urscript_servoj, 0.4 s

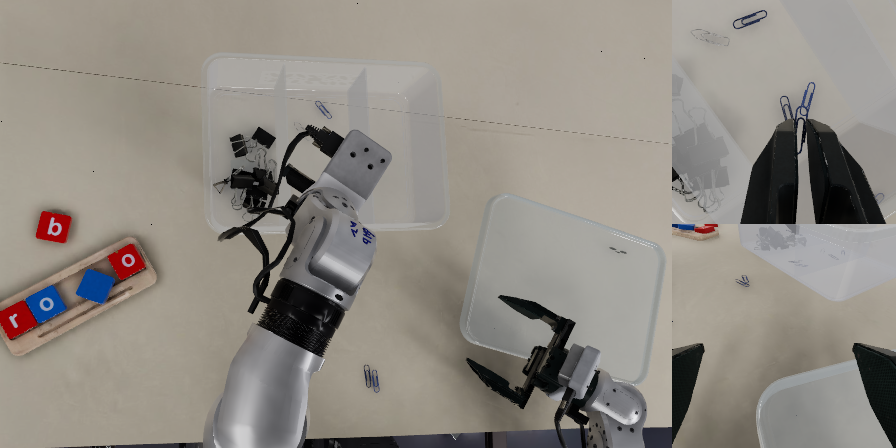R joints -1 -39 -11 -3 28 1 65, 242 -148 56, 51 84 -20, 85 -52 1, 82. L joints -92 26 -57 54 -63 66 -9, 396 53 60, 36 -27 -89, -54 -84 4, 6. Camera 293 208 700, 11 -25 -96, 0 -97 25
servoj([-0.0109, -0.6722, -0.1936, -0.0502, 0.4875, 0.0237, 1.1326]) # right
rq_move(0) # right
servoj([-1.6108, 0.4554, -0.9871, 0.9371, -1.1055, 1.1564, -0.1602]) # left
rq_move(236) # left

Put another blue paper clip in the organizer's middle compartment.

servoj([-1.6170, 0.3642, -1.0581, 1.1225, -1.0205, 1.0516, -0.2532]) # left
rq_move(196) # left
